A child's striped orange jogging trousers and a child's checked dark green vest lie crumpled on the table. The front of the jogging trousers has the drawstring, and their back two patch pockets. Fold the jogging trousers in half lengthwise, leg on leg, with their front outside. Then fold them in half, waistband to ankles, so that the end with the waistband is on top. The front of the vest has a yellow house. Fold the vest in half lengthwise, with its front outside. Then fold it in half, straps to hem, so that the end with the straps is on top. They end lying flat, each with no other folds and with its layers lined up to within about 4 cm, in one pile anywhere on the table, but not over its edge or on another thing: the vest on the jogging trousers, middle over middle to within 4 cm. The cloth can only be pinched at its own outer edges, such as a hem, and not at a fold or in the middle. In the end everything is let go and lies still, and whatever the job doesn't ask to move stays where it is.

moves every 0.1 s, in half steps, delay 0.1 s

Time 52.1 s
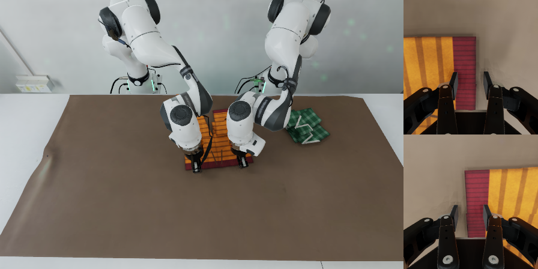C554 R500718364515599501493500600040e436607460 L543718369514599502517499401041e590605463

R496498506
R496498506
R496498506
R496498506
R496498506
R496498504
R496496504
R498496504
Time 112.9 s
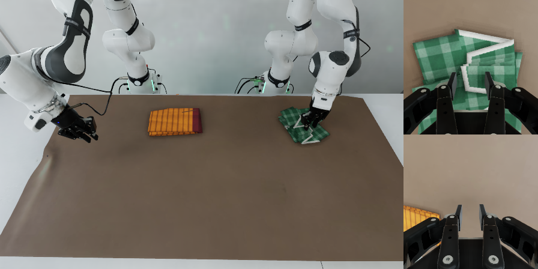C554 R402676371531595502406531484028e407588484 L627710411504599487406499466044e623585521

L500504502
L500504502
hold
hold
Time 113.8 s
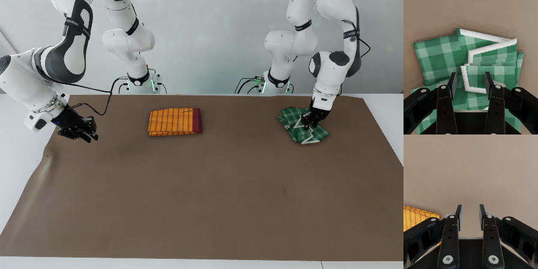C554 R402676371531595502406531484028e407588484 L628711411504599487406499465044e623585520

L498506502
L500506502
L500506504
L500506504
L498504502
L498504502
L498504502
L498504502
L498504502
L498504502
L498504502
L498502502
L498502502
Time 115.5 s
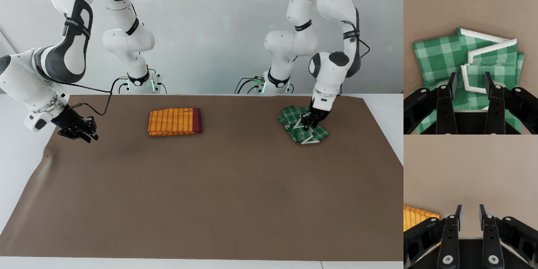C554 R402676371531595502406531484028e407588484 L628711411504599487406499465044e623585520

L498508502
L498508504
L498508504
L498508506
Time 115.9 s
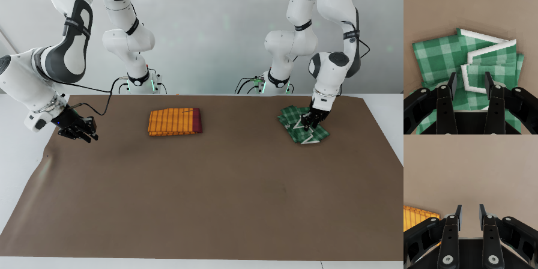C554 R402676371531595502406531484028e407588484 L628711411504599486406499466044e623585520

L498508506
L498508506
L498508506
L498508506
L498508506
L498508506
L498508506
L498508506
L498508506
L498496506502500500460
L500484506502500500460
L500484506502500500460
L498488508504500500475
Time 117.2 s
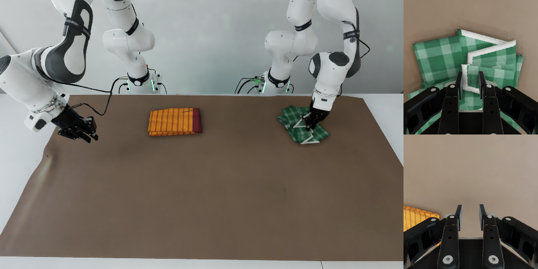C554 R402676371531595502406531484028e407588484 L628711411504599486406499465012e623585520

L498488508504500500489
L498486506502500500489
L498486506502500500489
L498486506
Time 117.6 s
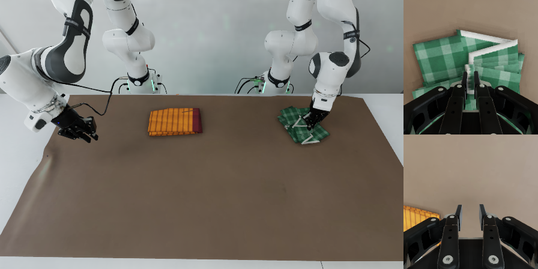C554 R402676371531595502406531484028e407588484 L628711411504599487406499465012e623585520

L498486504
L496486502
L496486500
L496486498
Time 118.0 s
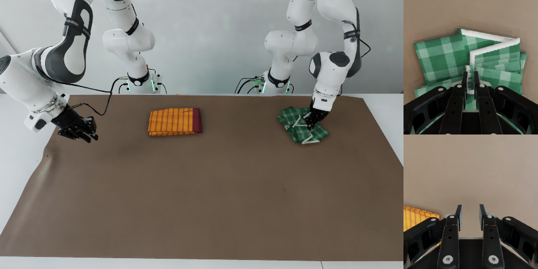C554 R402676371531595502406531484028e407588484 L628711412504599488406500465012e623585520

L496486498
L498488496
L498490496
L500494496
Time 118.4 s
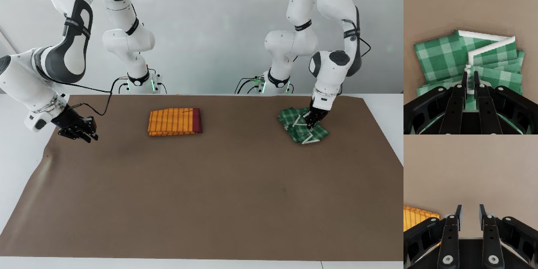C554 R402676371531595502406531484028e407588484 L628710412504599488406500466012e623585521

hold
hold
hold
hold
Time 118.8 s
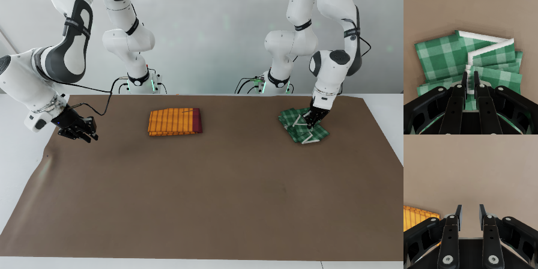C554 R402676371531595502406531484028e407588484 L627709412504599487406499466012e623585522

hold
hold
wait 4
L484456498504502502490
L470412496506504504490
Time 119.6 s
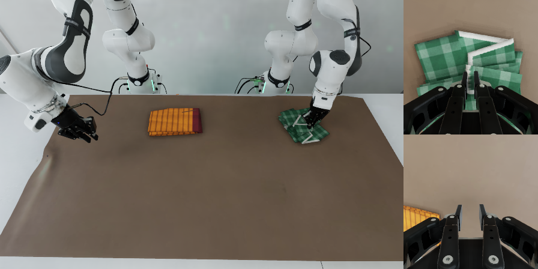C554 R402676371531595502406531484028e407588484 L627709412504599488406500466012e623585523

L454372494510506506490
L444348494510508508490
L454388496506508508490
L468436498504508506490
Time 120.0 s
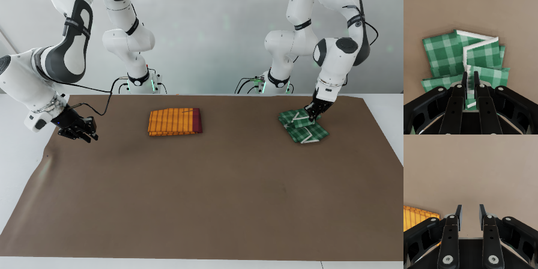C554 R402676371531595502406531484028e407588484 L622688411503600492406500467012e624586529

L480482500502506506490
L486506500504506504490
L486508500504504504490
L488508500504504504490
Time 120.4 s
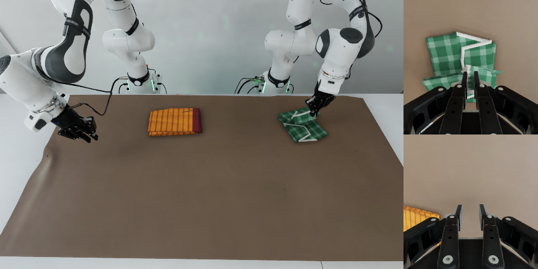C554 R402676371531595502406531484028e407588484 L621686411502600492406499467012e625587532

L490508498
L494508496
L498506496
L502506496
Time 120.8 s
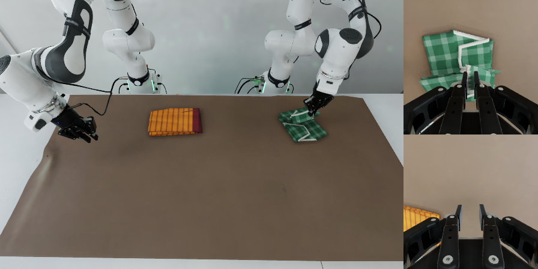C554 R402676371531595502406531484028e407588484 L620687412500600493405498469012e625587531

L502504494
L502500494
L502498494
L502496494
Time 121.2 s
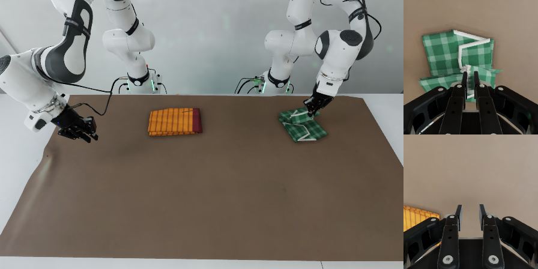C554 R402676371531595502406531484028e407588484 L620688412500600494405498469012e625587530

L500498496
hold
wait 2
L502458508502496504490
L502418518508492508490
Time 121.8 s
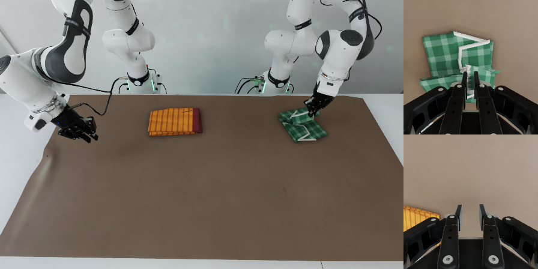C554 R402676371531595502406531484028e407588484 L620687411500600494405498468012e625586530

L506380526510488512490
L508356532512486514490
L510348538510486514490
L510350542510484512490
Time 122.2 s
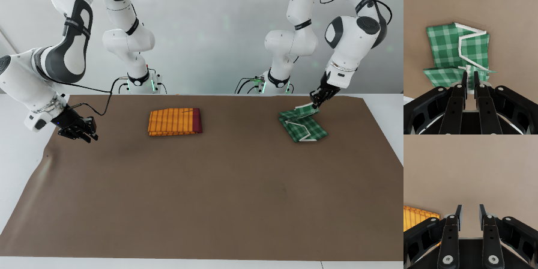C554 R402676371531595502406531484028e407588484 L620667414492600502408494462012e625587532

L510354544508484512490
L512356544508482510490
L514358544508478510490
L514358542508478510490
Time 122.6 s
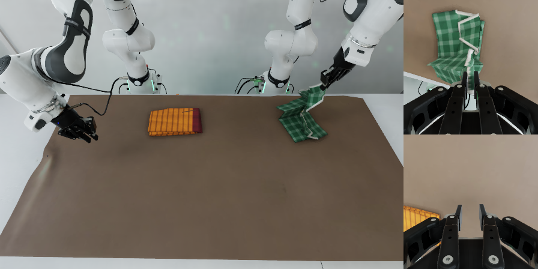C554 R402676371531595502406531484028e407588484 L620648418486599506410490457012e626587533

L514360542506476508490
L514360540506476508490
L514362538506476508490
L514362536506476508490
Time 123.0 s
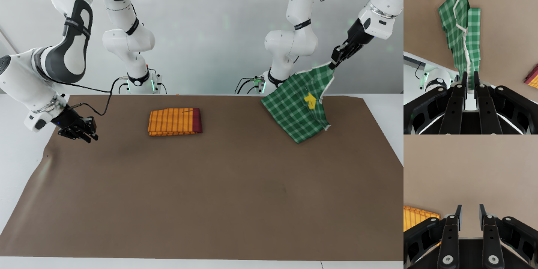C554 R402676371531595502406531484028e407588484 L621627423479598507415486450012e626587533

L516362534504474508490
L516364530504472508490
L516364530500472510490
L516364530498470510490
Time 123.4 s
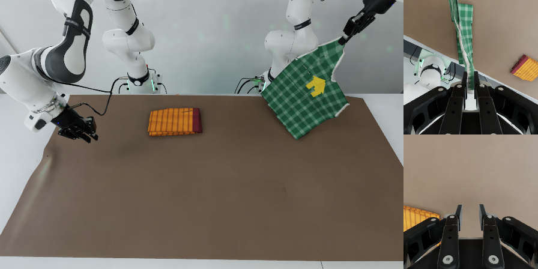C554 R402676371531595502406531484028e407588484 L621606429472596505421480443012e625587532

L516364532494468512490
L516364534494468512490
L516364536492466514490
L518364536492466514490
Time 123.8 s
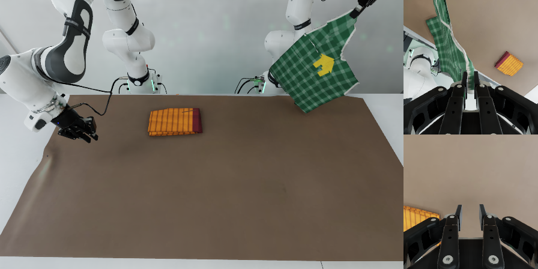C554 R402676371531595502406531484028e407588484 L622586434464593496430470435012e625586529

L516404524496474510490
L514444512500482504490
L508480500504488500490
L504496496506490500490
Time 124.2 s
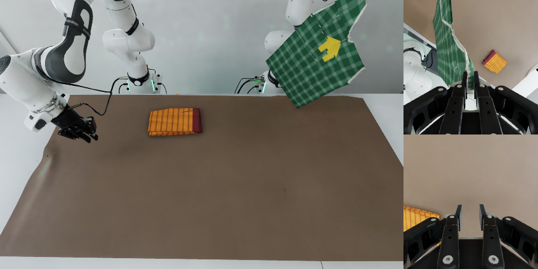C554 R402676371531595502406531484028e407588484 L623574437460591490436465432012e625586526

L504500500506490500490
L506498506506490500490
L506496508504492500490
L504496508502494500490
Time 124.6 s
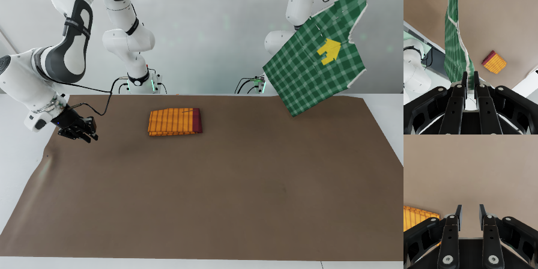C554 R402676371531595502406531484028e407588484 L624574437461591491438466429012e625585525

L502498504
hold
hold
L496502500
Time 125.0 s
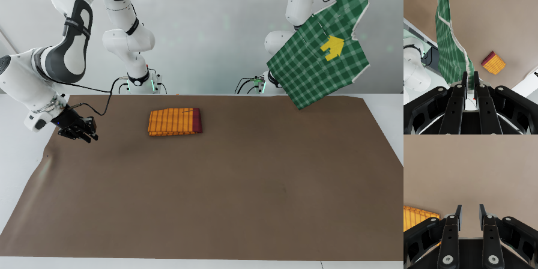C554 R402676371531595502406531484028e407588484 L625574437461591490440466428012e624585525

L496502500
hold
hold
hold
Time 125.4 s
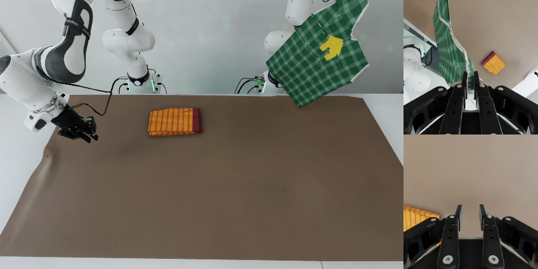C554 R402676371531595502406531484028e407588484 L624574437461591491439466428012e624585525

hold
hold
hold
hold
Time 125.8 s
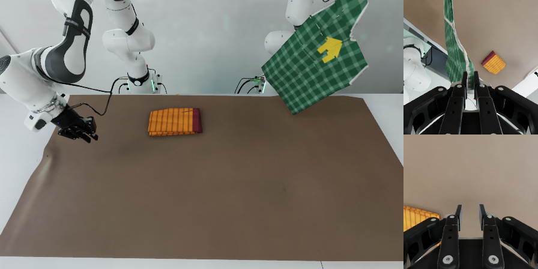C554 R402676371531595502406531484028e407588484 L624574437461591491439466428012e624585525

hold
hold
hold
hold
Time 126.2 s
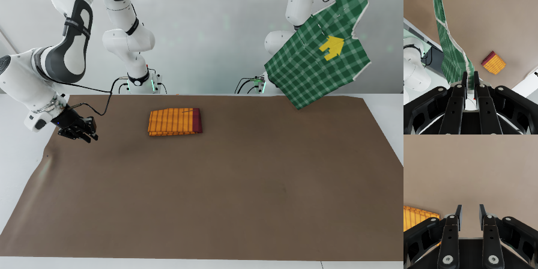C554 R402676371531595502406531484028e407588484 L624574437461591491439467428012e624585525

hold
hold
hold
hold
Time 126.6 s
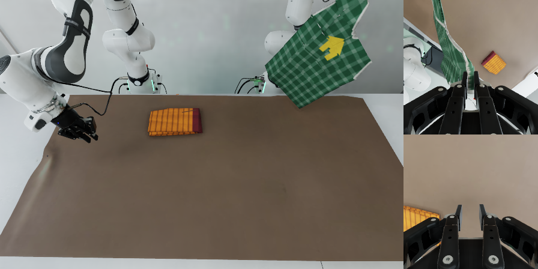C554 R402676371531595502406531484028e407588484 L624574437461591491439467428012e624585525

hold
hold
hold
hold
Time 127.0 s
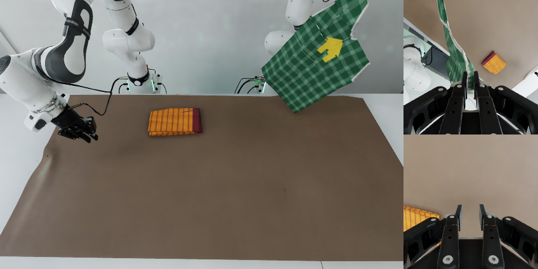C554 R402676371531595502406531484028e407588484 L624574437461591491439467428012e624585525

hold
hold
hold
hold
